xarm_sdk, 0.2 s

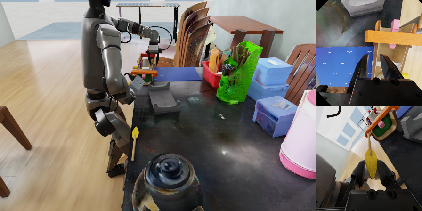R 83 -14 62, 26 94 -20, 63 -32 -70, 25. L 282 136 102, -11 -25 -96, -93 38 1, 26. Camera -124 -886 519, 33 78 -54, 92 -39 0
right.set_servo_cartesian([82.9, -13.8, 61.9, -106.0, -43.0, -4.3])
right.set_gripper_position(259)
left.set_servo_cartesian([281.6, 136.3, 102.4, 179.7, -16.0, -112.0])
left.set_gripper_position(269)

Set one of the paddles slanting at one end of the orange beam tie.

right.set_servo_cartesian([73.5, -13.9, 58.1, -106.9, -41.7, -2.8])
right.set_gripper_position(5)
left.set_servo_cartesian([282.1, 146.9, 99.6, 179.8, -14.3, -113.8])
left.set_gripper_position(273)
